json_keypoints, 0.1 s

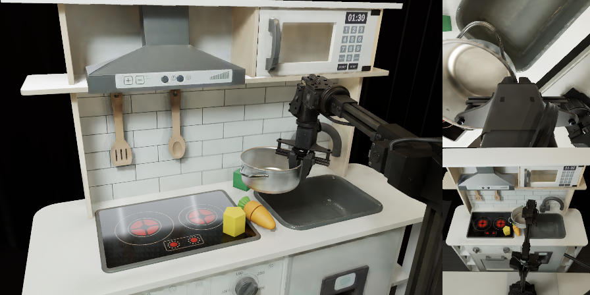R 297 -57 170, 1 2 -100, -81 -59 -3, 7. Camera -192 341 462, 83 -40 -37, -43 -90 2
{"arm": {"points": [295.5, -60.0, 290.0, 308.1, -49.2, 170.4, 286.3, -65.1, 169.7]}}

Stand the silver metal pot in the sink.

{"arm": {"points": [300.8, -100.6, 280.2, 311.9, -91.1, 160.7, 296.0, -103.2, 159.9]}}
